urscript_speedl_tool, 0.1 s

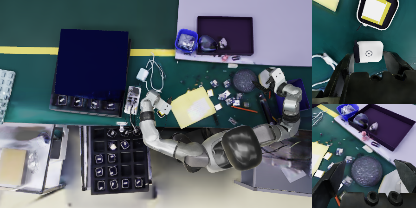R 464 1238 331, -53 60 60, 77 3 64, 81. L -18 1378 230, -1 100 -2, -55 -2 -84, 46. Camera 1400, 0 99 16, 100 0 0

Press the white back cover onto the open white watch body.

speedl(in_tool([0.000, 0.000, 0.000, 0.00, 0.00, 0.00]), a=5) # right
rq_move(0) # right
speedl(in_tool([0.073, 0.008, -0.035, 0.00, 0.00, 0.40]), a=5) # left
rq_move(145) # left
